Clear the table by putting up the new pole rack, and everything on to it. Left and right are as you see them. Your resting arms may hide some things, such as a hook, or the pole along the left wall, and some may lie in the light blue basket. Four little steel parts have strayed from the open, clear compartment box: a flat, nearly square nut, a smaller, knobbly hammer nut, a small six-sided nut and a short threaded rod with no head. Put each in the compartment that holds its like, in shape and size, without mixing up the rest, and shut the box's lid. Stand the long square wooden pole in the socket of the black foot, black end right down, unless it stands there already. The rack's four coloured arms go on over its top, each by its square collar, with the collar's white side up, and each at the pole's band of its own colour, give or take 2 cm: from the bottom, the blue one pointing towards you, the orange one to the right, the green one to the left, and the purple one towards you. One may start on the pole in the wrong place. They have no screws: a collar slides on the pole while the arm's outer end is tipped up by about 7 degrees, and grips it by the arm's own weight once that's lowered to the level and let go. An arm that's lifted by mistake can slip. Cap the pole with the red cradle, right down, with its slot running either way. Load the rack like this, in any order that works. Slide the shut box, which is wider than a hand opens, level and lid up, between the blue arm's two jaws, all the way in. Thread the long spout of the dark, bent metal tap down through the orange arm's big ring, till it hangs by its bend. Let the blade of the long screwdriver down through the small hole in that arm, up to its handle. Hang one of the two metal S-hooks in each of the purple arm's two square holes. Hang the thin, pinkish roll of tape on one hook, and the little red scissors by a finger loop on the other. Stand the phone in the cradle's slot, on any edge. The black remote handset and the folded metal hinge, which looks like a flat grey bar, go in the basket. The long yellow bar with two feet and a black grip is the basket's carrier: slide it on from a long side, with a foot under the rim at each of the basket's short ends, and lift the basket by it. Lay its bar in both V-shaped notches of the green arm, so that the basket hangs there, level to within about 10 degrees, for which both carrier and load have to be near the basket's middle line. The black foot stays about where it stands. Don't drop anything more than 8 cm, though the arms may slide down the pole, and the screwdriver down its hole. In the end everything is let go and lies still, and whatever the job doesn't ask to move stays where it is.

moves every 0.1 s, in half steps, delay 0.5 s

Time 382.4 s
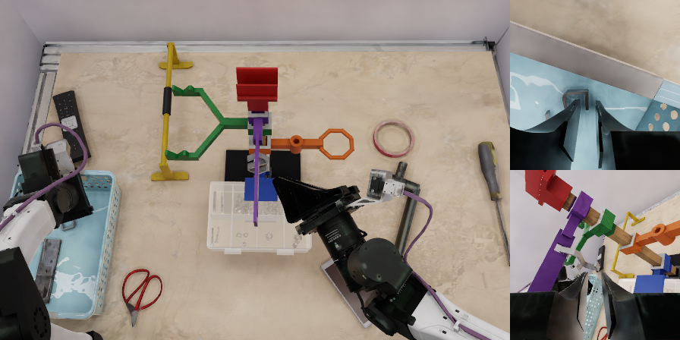C566 R511677324455491589551579534017 L403743336486588546595499530010

L501502496
L501502496
L501502496
L501502496
L501502496
L501502496
L501502496
L501502496
L501502496
L501502496
L501502496
L501502496
L501502496
R511512505497502489500 L503492490496500499498
R522524511494504477500 L505482483492500498498
R552538520489510459500 L506452479490502497498
R577548527486514442500 L504420480492502500498
R617552520478516427500 L502380492498506506498
R641554505473516417500 L501352504505512512498
R662558475462514411500 L526356495508538528498
R673568454452512408500 L552374480508562544498
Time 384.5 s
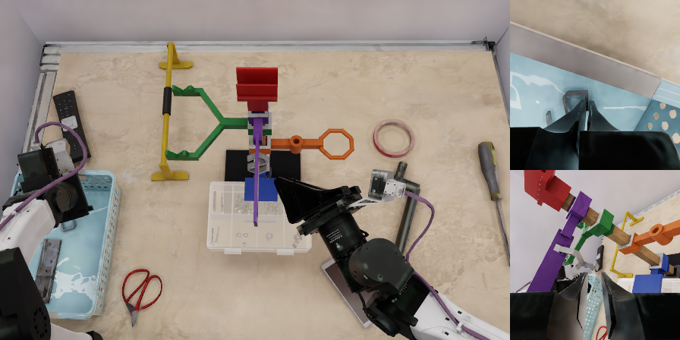C566 R513678325457494590555577532017 L403743334487589544595499530003

R673574433442510409500 L575404458507580559498
R672578420433508411500 L576420448508586565498
R661576408426506419500 L563440437508584569498
R651568401422504426500 L553450434508580571498
R623554403427502443500 L541452439514578573498
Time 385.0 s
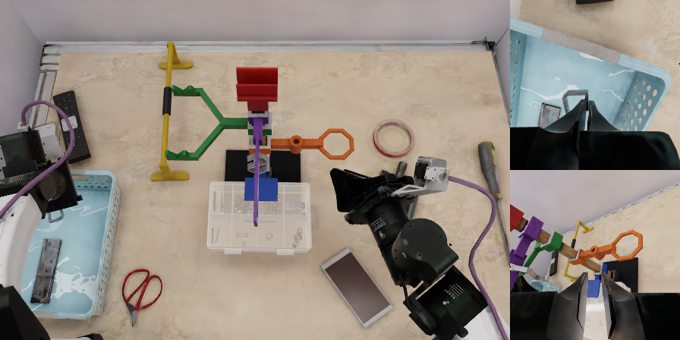C566 R541678328475515596583554513017 L407721335486586549598505519003

R597540408434498455500 L536452442518578572498
R561532429448496472500 L535448454524576574498
R538524449459496484500 L538446465530574576498
R517520465471494491500 L551442482534572575498
R504514478480492496500 L562438496538568574498
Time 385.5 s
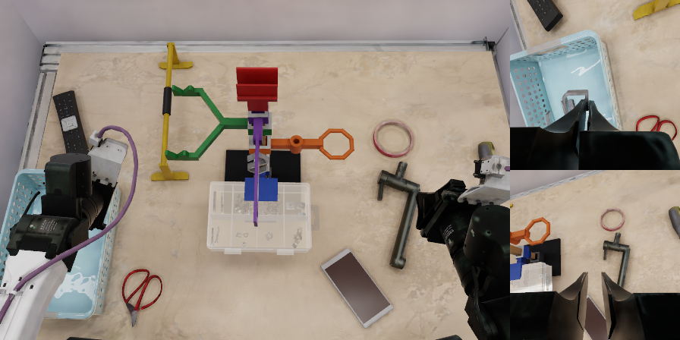C566 R574681316504548588598515487017 L425708324489575565586540468003

R498512487486492498500 L582426512546566570498
R497508491490494499500 L596414522551566567498
R498506493492496500500 L614404524556562565498
R499504496492496498500 L627396521559560561498
R499504498494496498500 L641396503561556556498
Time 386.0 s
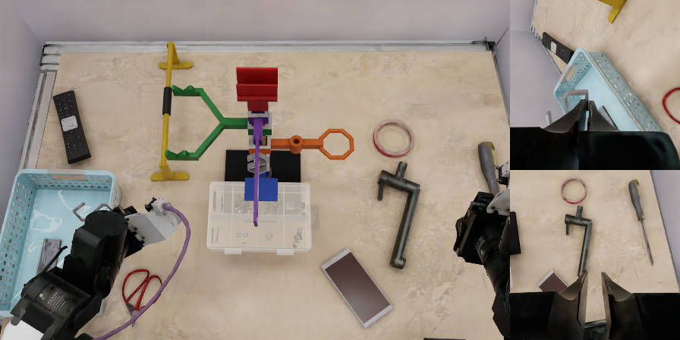C566 R584683308512563577599501483017 L437700315502560580538573443003

L651398485562552552498
L646396460561546541498
L636396445560542530498
L614418453548526514498
L600442467534516504498
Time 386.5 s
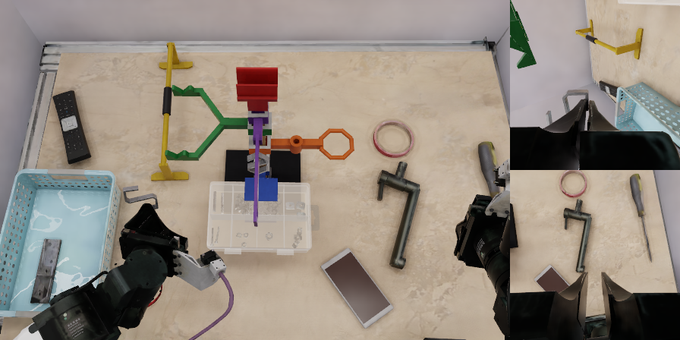C566 R583683307511565575599500485017 L461689315525542587481591462003

L572466488521502498498
L552476499512498495498
L528466504510494488498
L516458503508494486498
L508456502508494486498
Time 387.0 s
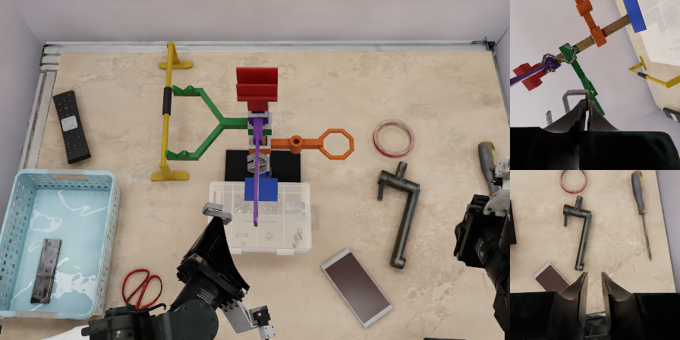C566 R583684306510566574599499486017 L489682304547528584451587498003

L505458504506496487498
L505460504506496487498
L505462504505496489498
L505466504505496489498
L504478501504498493498
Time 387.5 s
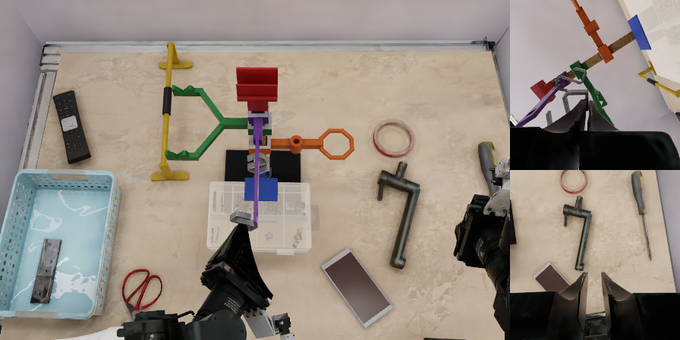C566 R583684306510566574599499486017 L495684304546526585448586501003

L502494501
hold
L500504500
L500506500
L498506499
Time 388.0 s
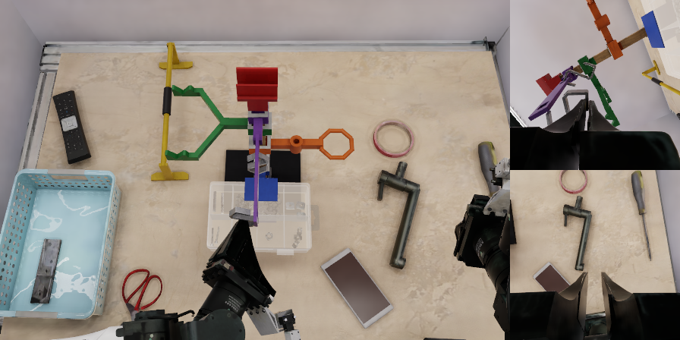C566 R583684306510566574599499486017 L495679305546522586453588503003

L498506499
L498506499
L500506500
L500506500
L499506498
L502508499497498503498
L506510500497494503498
L504508499497494503498
L504502499498494501498
L498492499
L498486501500496494498
L498488501499496496498
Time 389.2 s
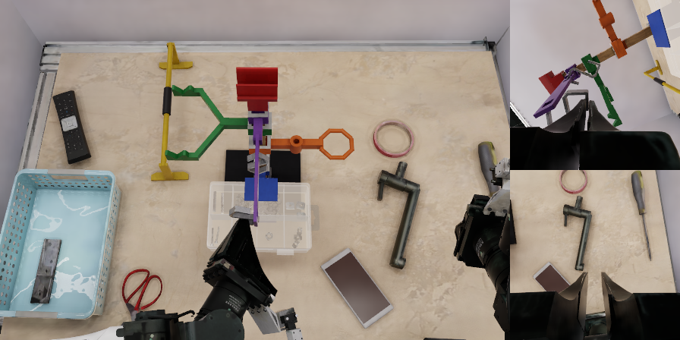C566 R583684306510566574599499486017 L496679305546521586453588503003

L498488501
L498490501
L500494500
hold
hold
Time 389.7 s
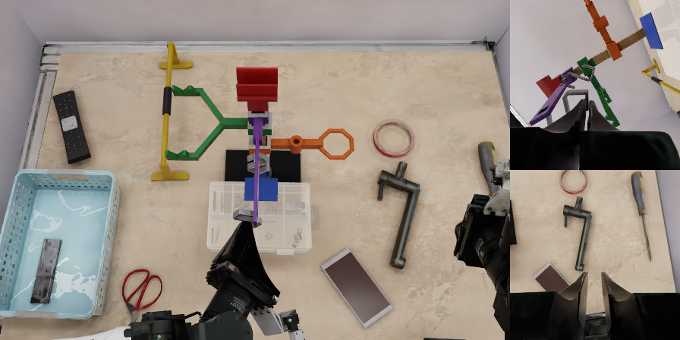C566 R583684307510566574599500486017 L496681304544523587451587502003

hold
hold
hold
hold
L506500500
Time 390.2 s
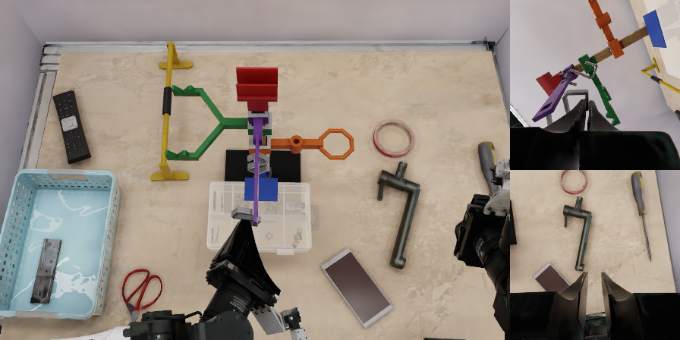C566 R583684307510566574599500486017 L496679304543522587453588501003

L510502501501500498498
L515504500
L516506501
L519502499
L521500500500500492498
L519504499500500494498
L516504501500500494498
L510500501500500494498
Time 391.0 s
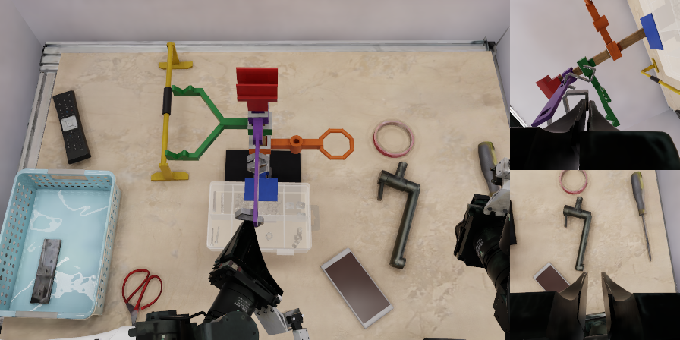C566 R583684307510566574599500486017 L498681304543524587450587501003

L506496500500500494498
L504496499500500494498
L504496501502500494498
L502496501502500494498
L502494501
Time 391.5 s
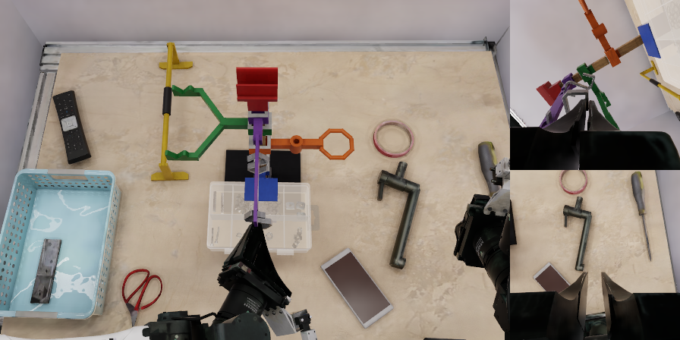C566 R583684307510566574599500486017 L501683304543524587450587501003

hold
hold
hold
hold
L498504499
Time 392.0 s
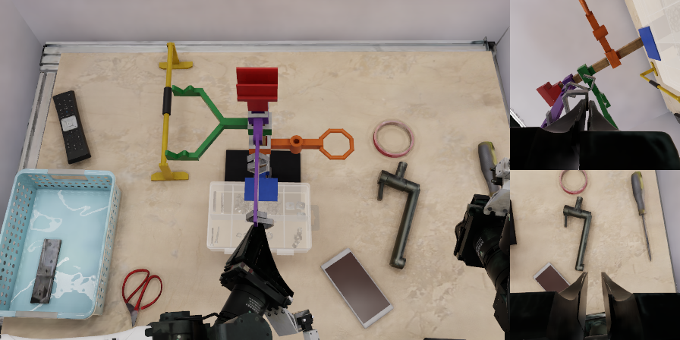C566 R583684307510566574599500486017 L501682304543523587452588501003

L498506499
L498506499
L498506499499500504515
L498506499499500502515
L498506499499500502513
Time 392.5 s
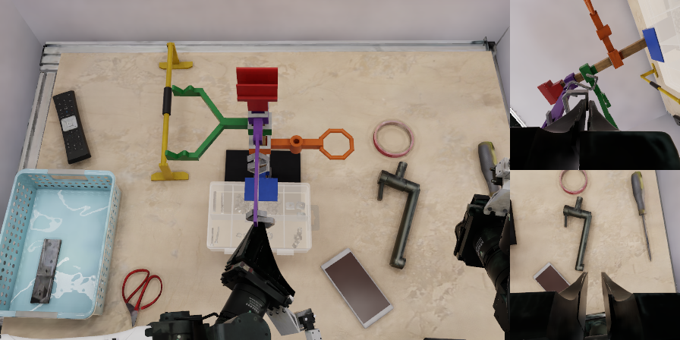C566 R583684307510566574599500486017 L502681304544522587454589501003

L498506499
L498506499
L498506499
L498506499
L491506487499498504500
L484506476499494504500
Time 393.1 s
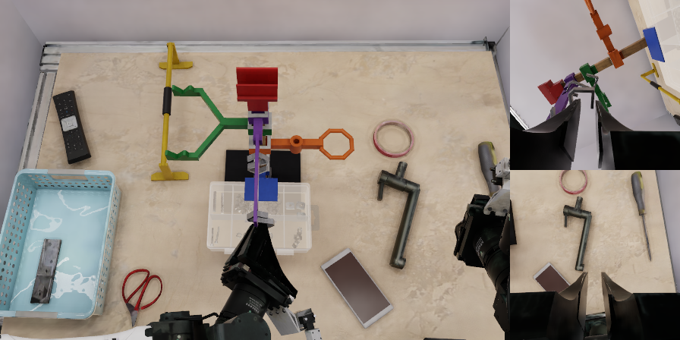C566 R583684307510566574599500486017 L502681305544522587454589501017

L481502451499494504500
L476498434
L480490435499496498500
L484480447498498493500
L484474476499494489500
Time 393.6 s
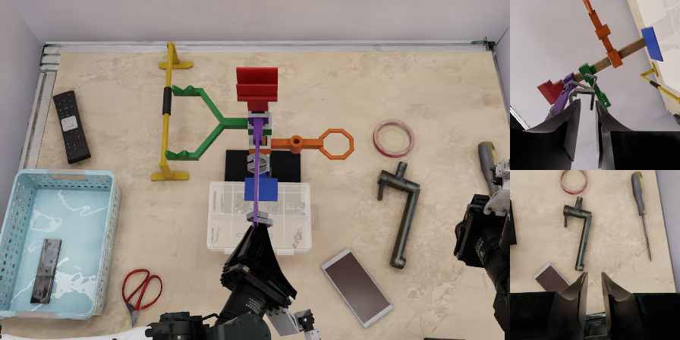C566 R583684307510566574599500486017 L501682303543522587452588501017

L487470494499494489500
L489470503499494489500
L493470504499494489500
L495470503499496489500
L497472503499496489500
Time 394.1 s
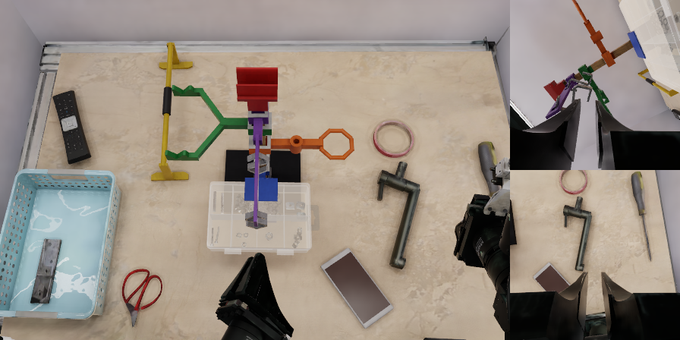C566 R583684307510566574599500486017 L500685291545525586448586503017

L497474503498496491500
L498482501500498494500
L498494501
hold
L500504500
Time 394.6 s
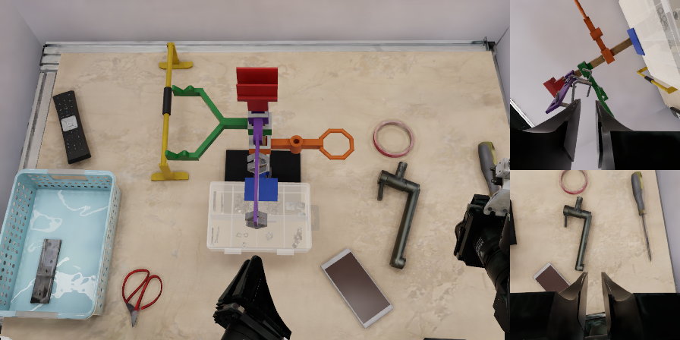C566 R583684307510566574599500486017 L500683291544524587450587502017

L500506500
L500506500
L500506500
L500506500
L500504500
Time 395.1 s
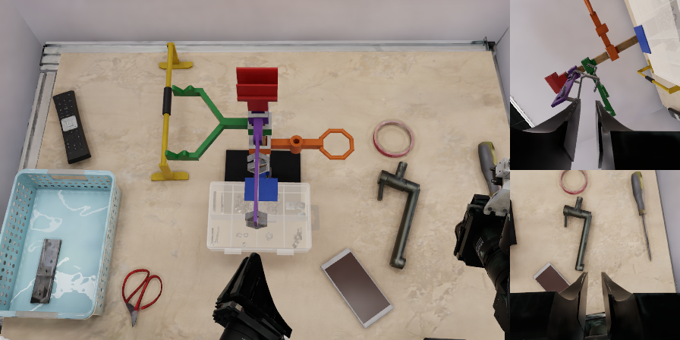C566 R583684307510566574599500486017 L499681291544522587453588501017

L500504500
L500506500
L500504500
L500496500499498504540
L498488499496496507540
L495458496494492507540
L495426496492488506517
L482388497490484499513
L465370498488482498505
L446360513480478482500
L433356530474474467500
L432374559469470443500
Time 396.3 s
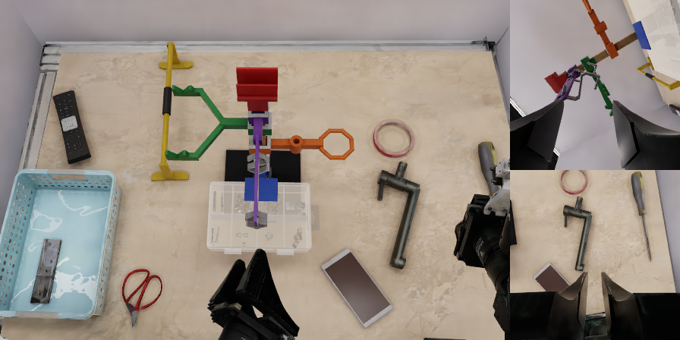C566 R583684307510566574599500486017 L499676291541525588452587498068

L439392584464470425500
L456420599468476413500
L473428603473482402500
L473412603490490395500
L468382601507496385500
